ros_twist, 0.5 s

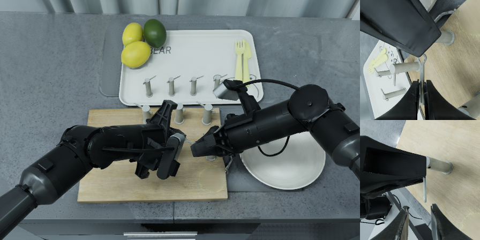R 281 -18 136, -3 77 -63, 47 -55 -69, 20. L 309 26 125, 45 -58 -68, -62 34 -70, 3. Camera 5 11 705, 51 2 -86, 3 -100 -1

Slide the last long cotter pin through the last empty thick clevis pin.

right_twist: {linear: {x: 0.000, y: 0.007, z: -0.005}, angular: {x: 0.00, y: 0.00, z: 0.00}}
right_gripper: {position: 0.019}
left_twist: {linear: {x: 0.000, y: 0.000, z: 0.000}, angular: {x: 0.00, y: 0.00, z: 0.00}}
left_gripper: {position: 0.000}
